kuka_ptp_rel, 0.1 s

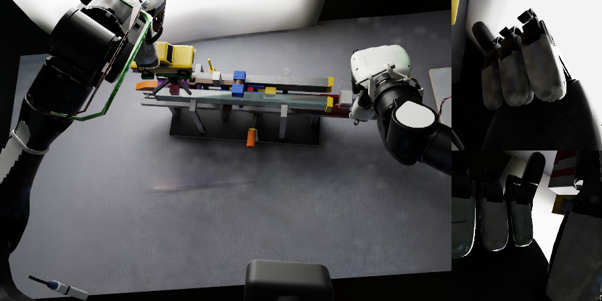R joints -18 -58 55 -75 -44 26, 470 -138 120, -1 63 -78, -100 3 3, 38, tips 48 105 70, 50 43 75, 23 76 8, 36 74 -7, 49 74 -22. L joints -28 -57 61 38 63 37, 484 228 303, -3 -35 -94, 100 -1 -2, 49, tips 26 -117 65, 26 -43 69, 13 -81 2, 28 -79 -10, 44 -78 -23. Camera 142 22 852, 28 12 -95, 7 -99 -11

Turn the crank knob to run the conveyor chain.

R: PTP_REL {A1 0.07, A2 0.48, A3 -0.15, A4 0.13, A5 0.27, A6 -0.19}
R: GRIP(44.2)
L: GRIP(54.6)
